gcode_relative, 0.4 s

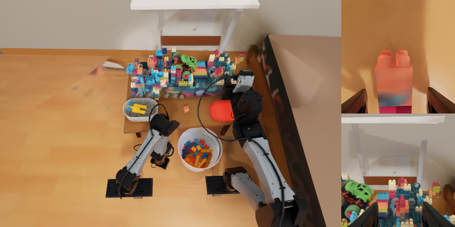R 349 -212 365, 100 0 -1, 0 -100 0, 42. L 187 99 -276, 7 -3 -100, -45 -89 -1, 57. Camera -131 46 927, 50 -2 -87, -3 -100 0

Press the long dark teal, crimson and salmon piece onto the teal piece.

T1 G91 G1 X0.0 Y0.0 Z0.0 A0.0 B0.0 C0.0 S43.4
T2 G91 G1 X0.9 Y0.0 Z0.1 A0.2 B-0.2 C-0.2 S0.0
